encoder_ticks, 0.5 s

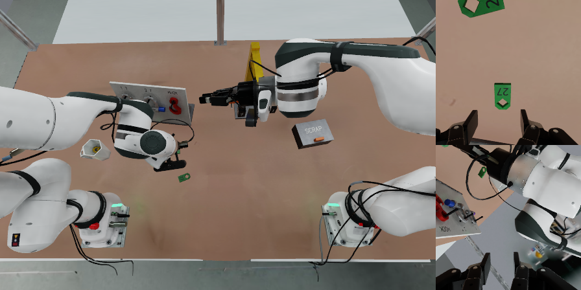R joints 31 -4 24 -129 121 144 88, 324 67 378, 6 97 -24, -73 20 65, 34. L joints -89 -3 39 -159 53 158 72, 267 227 73, 31 6 -95, -15 99 1, 58. Camera -53 19 935, 36 1 -93, -1 -100 -1
2398,2006,2320,578,3424,3692,3052,34,1036,2016,2488,240,2653,3845,2867,58

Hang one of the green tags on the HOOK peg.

2398,2006,2320,578,3424,3692,3052,34,1043,2028,2503,230,2613,3891,2933,59
